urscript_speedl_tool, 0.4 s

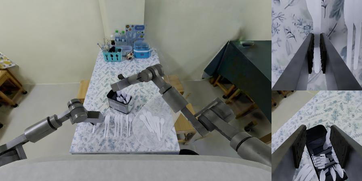R -120 616 582, -54 70 48, 74 13 66, 33. L -280 819 411, 4 98 17, 100 -3 -6, 8. Base. Head 0 49. Camera 868, 0 76 66, 100 0 0

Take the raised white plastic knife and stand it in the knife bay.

speedl(in_tool([-0.049, -0.049, -0.081, 0.34, -0.03, 0.98]), a=5) # right
rq_move(177) # right
speedl(in_tool([0.081, 0.114, -0.163, -0.72, 0.48, 0.92]), a=5) # left
rq_move(255) # left
set_base([0.000, 0.000, 0.009])
set_head([0.00, 0.00])
